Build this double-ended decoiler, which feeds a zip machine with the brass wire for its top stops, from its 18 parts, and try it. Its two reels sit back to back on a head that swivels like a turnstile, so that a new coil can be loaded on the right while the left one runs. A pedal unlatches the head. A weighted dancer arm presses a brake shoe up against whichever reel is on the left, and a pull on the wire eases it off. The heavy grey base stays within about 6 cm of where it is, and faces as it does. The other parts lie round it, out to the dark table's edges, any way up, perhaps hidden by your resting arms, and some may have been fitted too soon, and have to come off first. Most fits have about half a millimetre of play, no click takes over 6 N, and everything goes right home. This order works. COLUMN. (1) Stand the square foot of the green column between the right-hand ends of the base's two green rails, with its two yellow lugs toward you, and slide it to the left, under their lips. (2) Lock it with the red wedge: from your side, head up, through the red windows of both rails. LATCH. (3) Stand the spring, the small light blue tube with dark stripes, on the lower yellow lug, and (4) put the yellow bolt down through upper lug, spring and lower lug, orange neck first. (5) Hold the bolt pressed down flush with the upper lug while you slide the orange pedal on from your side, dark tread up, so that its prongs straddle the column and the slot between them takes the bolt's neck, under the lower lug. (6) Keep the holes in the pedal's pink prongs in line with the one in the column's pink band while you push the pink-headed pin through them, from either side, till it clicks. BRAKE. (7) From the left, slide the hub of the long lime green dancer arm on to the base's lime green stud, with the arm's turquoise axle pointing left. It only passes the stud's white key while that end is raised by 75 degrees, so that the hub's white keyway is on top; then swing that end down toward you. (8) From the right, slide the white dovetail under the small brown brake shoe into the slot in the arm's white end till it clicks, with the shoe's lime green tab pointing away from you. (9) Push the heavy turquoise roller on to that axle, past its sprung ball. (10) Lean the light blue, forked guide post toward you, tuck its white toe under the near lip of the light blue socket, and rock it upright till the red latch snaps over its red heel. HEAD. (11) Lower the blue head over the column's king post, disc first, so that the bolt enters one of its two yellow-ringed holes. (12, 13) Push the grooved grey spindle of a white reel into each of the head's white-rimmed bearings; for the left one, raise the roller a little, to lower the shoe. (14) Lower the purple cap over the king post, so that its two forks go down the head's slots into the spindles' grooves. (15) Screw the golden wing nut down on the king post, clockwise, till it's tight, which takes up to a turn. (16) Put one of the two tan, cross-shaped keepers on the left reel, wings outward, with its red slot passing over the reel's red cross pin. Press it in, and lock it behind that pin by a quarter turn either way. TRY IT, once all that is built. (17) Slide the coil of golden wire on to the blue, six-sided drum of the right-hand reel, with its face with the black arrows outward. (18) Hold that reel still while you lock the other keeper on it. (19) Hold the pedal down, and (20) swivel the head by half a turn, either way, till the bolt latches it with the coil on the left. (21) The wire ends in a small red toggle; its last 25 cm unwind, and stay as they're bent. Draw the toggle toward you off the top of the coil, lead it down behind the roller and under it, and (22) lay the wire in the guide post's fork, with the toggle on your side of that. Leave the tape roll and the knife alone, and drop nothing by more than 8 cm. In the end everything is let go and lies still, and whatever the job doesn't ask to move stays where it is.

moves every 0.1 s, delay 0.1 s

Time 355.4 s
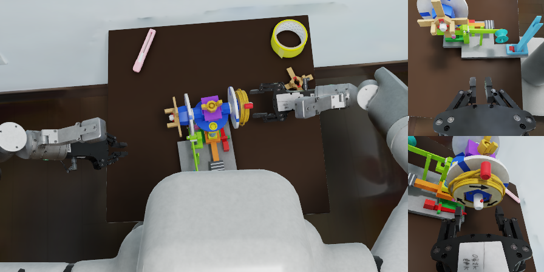C574 R530787353405531504488452587050e599714293 L455778322578561511514500401013e381698249

R503501501
R503501501
R503501500
R502501500
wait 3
R494500499
R490500498
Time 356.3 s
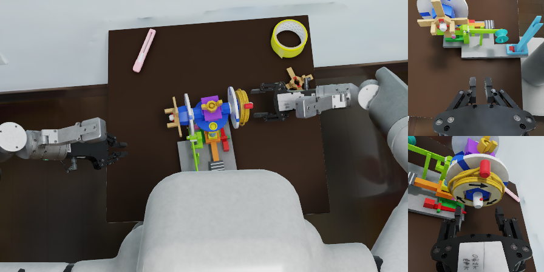C574 R530787353405531505489452587050e599714293 L455778322578561511514500401013e381698249

R489499498
R492500498
R492499498
R492499498
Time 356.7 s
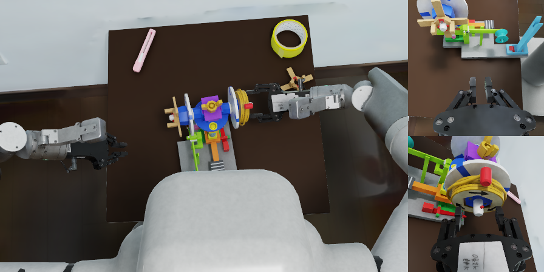C574 R527787353405531505489452587050e599714293 L455778322578561511514500401013e381698249

R493499499e498506496
R493500499e498506495
R492498499
R494499499
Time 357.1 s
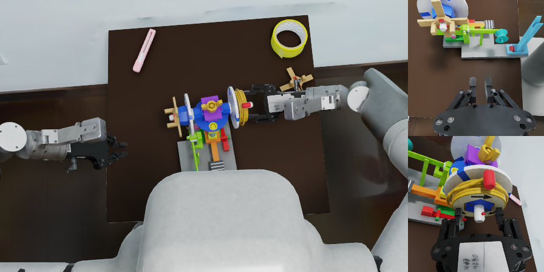C574 R524787352405532505488452587050e599715291 L455778322578561511514500401013e381698249

R497499499
hold
R498499499
R498499499
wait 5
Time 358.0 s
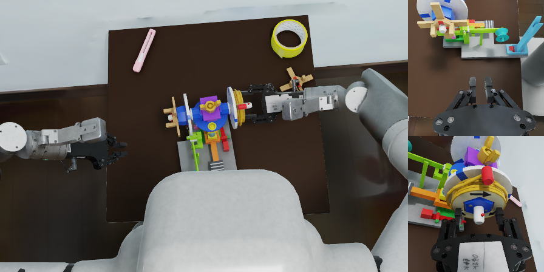C574 R523786352405531505489452587050e600715291 L455778322578561511514500401013e381698249

hold
R504500500
R509501501
R523502504500500495500
R535503506501500490500
R527500507502501492500
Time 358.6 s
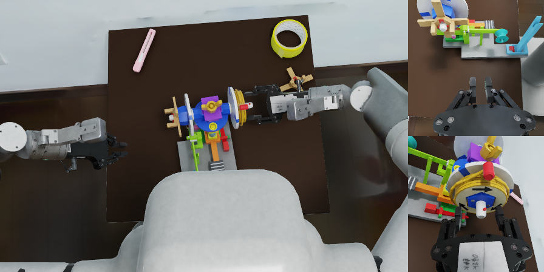C574 R529787352406535504486453587050e601714291 L455778322578561511514500401013e381698249

R519503507507499492510
R518506506512497489510
R518505510515497489507
R515505511516497490500
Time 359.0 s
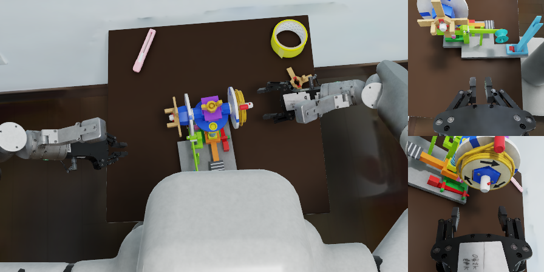C574 R538790355413548507475442578059e606710290 L455778322578561511514500401013e381698249

R513506511516497490500
R514506510516496490500
R513507508515495490500
R513507508515495490500
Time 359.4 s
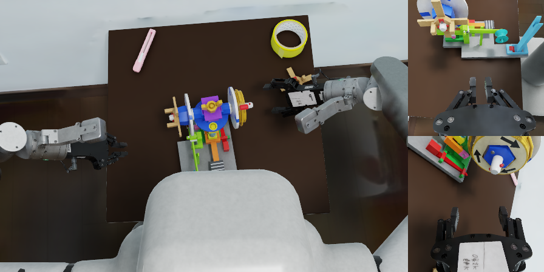C574 R541793358419557514462431562060e608708288 L455778322578561511514500401013e381698249

R513507508515495489500
R513508508514495489500
R513507508514495489500
R514507509514494488500
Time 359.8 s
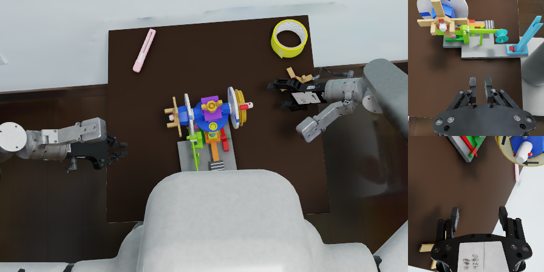C574 R546796362427565521447426542060e610707287 L455778322578561511514500401013e381698249

R514508508513493488500
R513507509513494488500
R513507509513494488500
R513507508513493488500
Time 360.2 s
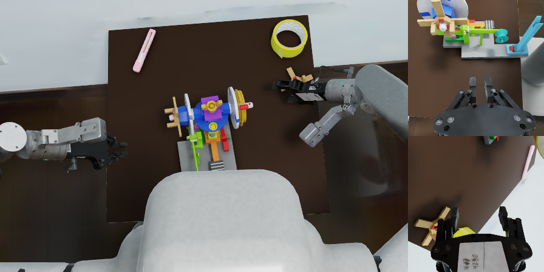C574 R551800365436572528431430520060e612706286 L455778322578561511514500401013e381698249

R514507508513493487500
R514507508512493487500
R513507508511492487500
R513507509511492486500
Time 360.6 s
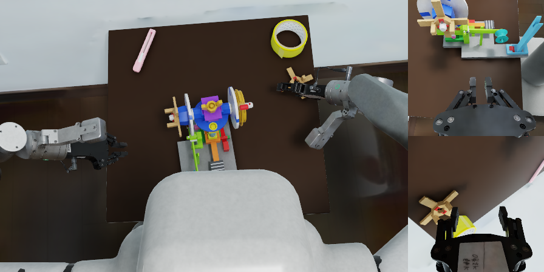C574 R555804368446576536418443499060e613705286 L455778322578561511514500401013e381698249

R513506509511492486500
R513507508511492486500
R513507509510492486500
R513508508510492485500
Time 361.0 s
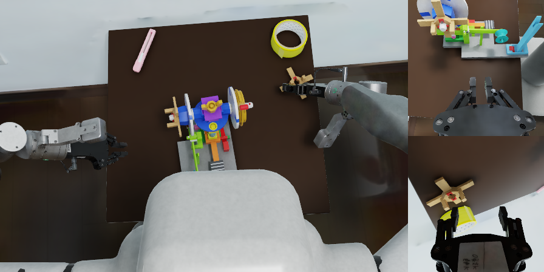C574 R560807372457579543410462480060e612704287 L455778322578561511514500401013e381698249

R512506509509493486500
R510506506507494489500
R508503507506495491500
R507502504503498495500
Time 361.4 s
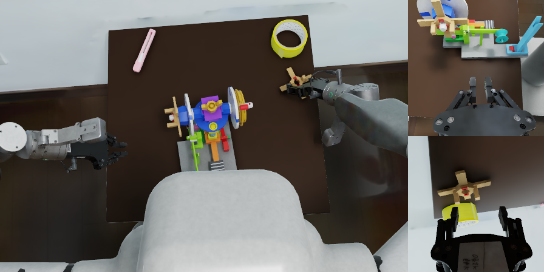C574 R564810374466580549408481467060e612704288 L455778322578561511514500401013e381698249

R507501504503498495500
R509503505504497493500
R508503506504497492500
R508503506504496492500
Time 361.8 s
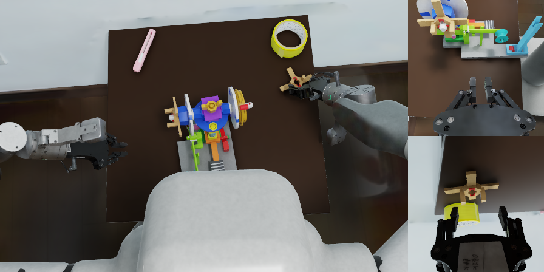C574 R565811375471580552408491462060e611704288 L455778322578561511514500401013e381698249

R507501505503497495500
R506500503
R505499503
R504499503
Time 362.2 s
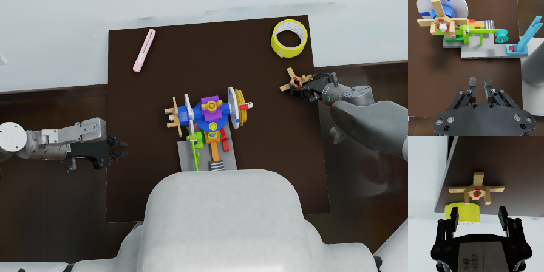C574 R566812376473580553409497458060e610704289 L455778322578561511514500401013e381698249

R504499503
R504499503
R503499502
hold
hold
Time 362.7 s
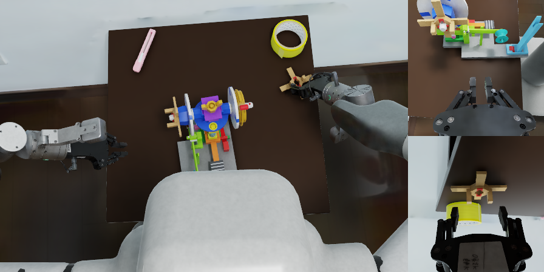C574 R567812377473580553409497458060e610705289 L455778322578561511514500401013e381698249

hold
R498507504501502499500
R495513508
R492515504
R495512504500501500500
R496511503
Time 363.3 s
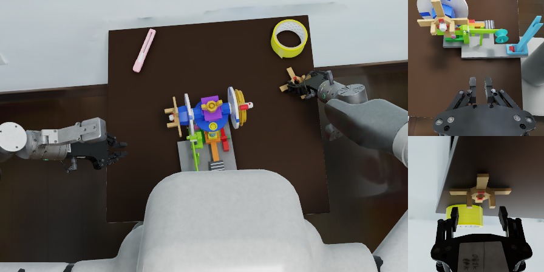C574 R566816380476580555408500460060e606708292 L455778322578561511514500401013e381698249

R495510502500502500500
R497508501
R497507501
R497507502
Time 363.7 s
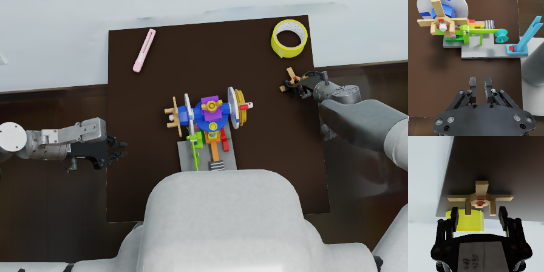C574 R565819382477580556408500462060e603710293 L455778322578561511514500401013e381698249

R496507502
R497506501
R498504499500500500470
R499502498500500500470
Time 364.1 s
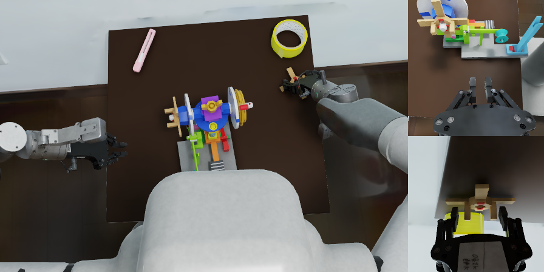C574 R564820383477579557407500462050e601711294 L455778322578561511514500401013e381698249

R499502498499500500480
R499502498499500500487
R499502498500500500487
R499502498500500500487
R499502497
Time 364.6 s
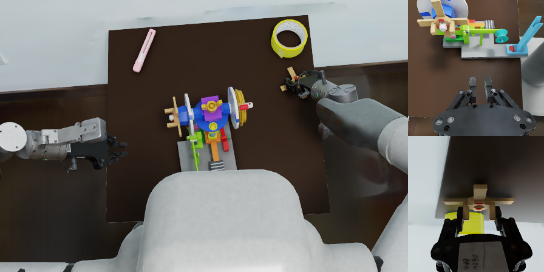C574 R564820383477579557407500462044e601711294 L455778322578561511514500401013e381698249

R499502498
R499502498
R499502498
R499501498
R499501498
R499502498
R500501498
R500501498
R498493496496503505490
R495484493493506509490
